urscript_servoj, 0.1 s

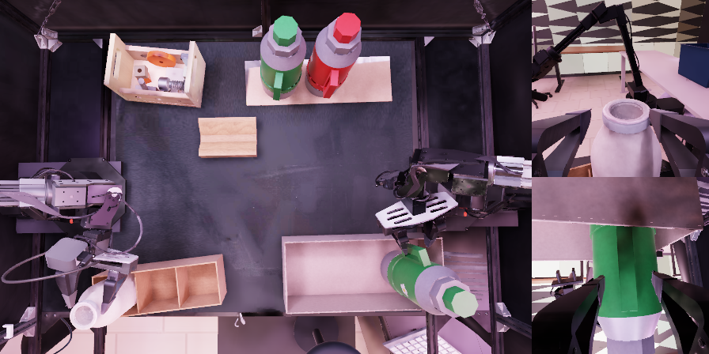R joints -10 -22 52 42 89 50, -117 -319 163, -73 -22 -64, 28 -96 0, 43. L joints 1 -20 63 103 -98 -48, -211 344 233, -98 20 -2, 20 98 0, 57. Camera -13 -3 857, 7 0 -100, -2 -100 0
servoj([-0.1794, -0.3920, 0.9047, 0.7322, 1.5562, 0.8759]) # right
rq_move(62) # right
servoj([0.0257, -0.3512, 1.1048, 1.7915, -1.7164, -0.8378]) # left
rq_move(2) # left

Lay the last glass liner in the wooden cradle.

servoj([-0.1397, -0.3884, 0.9255, 0.7506, 1.5203, 0.8744]) # right
rq_move(66) # right
servoj([-0.0255, -0.3405, 1.1233, 1.7541, -1.6797, -0.8132]) # left
rq_move(0) # left
